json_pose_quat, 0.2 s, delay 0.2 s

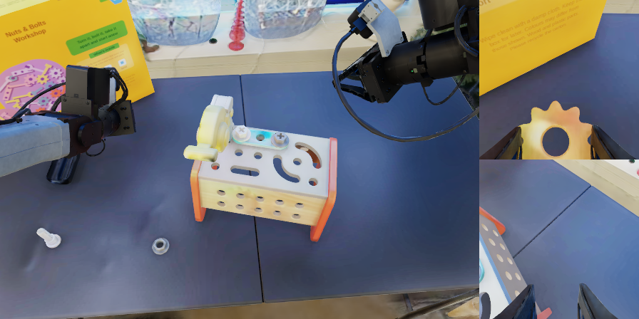R 409 -161 254, 55 49 -68, 66 -75 -1, 32. L 531 274 80, 74 -1 -67, -1 -100 1, 48. Camera 15 71 631, 55 -8 -83, -12 -99 1
{"right": {"position": [0.409, -0.161, 0.254], "rotation": [0.143, -0.858, -0.323, -0.373], "gripper": 0.032}, "left": {"position": [0.531, 0.274, 0.080], "rotation": [0.007, 0.914, -0.001, 0.406], "gripper": 0.048}}

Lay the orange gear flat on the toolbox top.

{"right": {"rotation": [0.144, -0.858, -0.322, -0.374]}, "left": {"position": [0.537, 0.200, 0.186], "rotation": [0.034, 0.894, -0.003, 0.446], "gripper": 0.038}}
